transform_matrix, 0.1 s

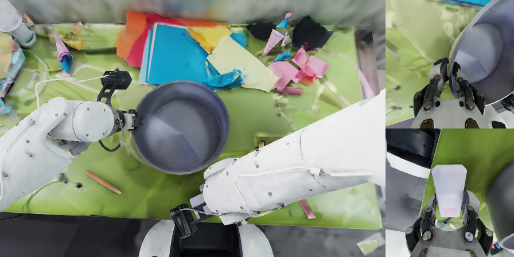R 223 -20 25, -5 9 -99, 90 45 0, 61. L 426 197 65, 32 -25 -91, -10 -97 23, 8. Camera 202 8 752, 28 5 -96, 4 -100 -4
right matrix: -0.443 0.895 -0.047 0.223 0.890 0.446 0.093 -0.020 0.104 -0.001 -0.995 0.025; gripper: 0.061
left matrix: 0.942 -0.097 0.320 0.426 -0.014 -0.968 -0.252 0.197 0.334 0.233 -0.913 0.065; gripper: 0.008

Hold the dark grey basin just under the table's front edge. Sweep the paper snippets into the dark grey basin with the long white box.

right matrix: -0.443 0.895 -0.053 0.222 0.890 0.447 0.093 -0.023 0.107 -0.006 -0.994 0.035; gripper: 0.020
left matrix: 0.943 -0.098 0.319 0.424 -0.013 -0.966 -0.260 0.202 0.333 0.241 -0.911 0.073; gripper: 0.000
